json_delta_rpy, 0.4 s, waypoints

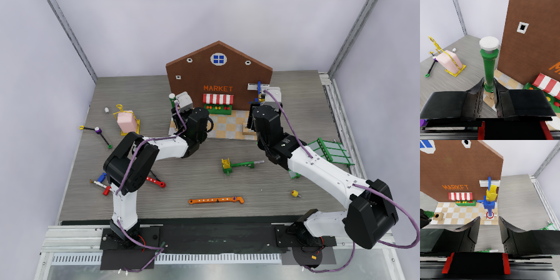R 369 -160 223, 95 -8 -31, -9 -100 -2, 46. L 453 152 130, 84 53 -12, 53 -85 0, 19. Camera -162 7 966, 50 1 -87, -1 -100 -2

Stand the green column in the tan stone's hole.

{"right": {"rotation": {"roll": 0.0, "pitch": 0.0, "yaw": -0.1}}, "left": {"position": {"x": 1.7, "y": -3.3, "z": -1.9}, "rotation": {"roll": 0.0, "pitch": 0.2, "yaw": -0.3}, "grip": 0.00}}
